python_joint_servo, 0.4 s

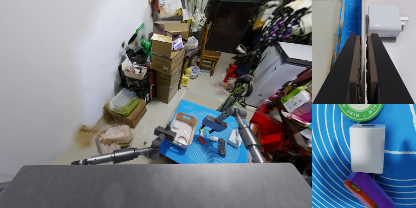R joints 109 -98 -64 -66 18 81 11, 518 -425 84, 8 15 -98, -39 -90 -17, 69. L joints 57 127 -39 -37 45 35 -87, 520 -112 107, 67 -38 -64, -45 -89 7, 2. Torso joints 128. Base. Camera 84 1 912, 66 0 -75, -1 -100 -1
right.servo_j([1.895, -1.717, -1.116, -1.145, 0.322, 1.411, 0.194])
right.gripper.move(0.069)
left.servo_j([0.988, 2.225, -0.672, -0.650, 0.780, 0.609, -1.522])
left.gripper.move(0.002)
torso.move(0.128)
base.move(0.000, 0.000, 0.000)

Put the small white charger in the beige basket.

right.servo_j([1.896, -1.743, -1.127, -1.005, 0.309, 1.282, 0.166])
right.gripper.move(0.058)
left.gripper.move(0.000)
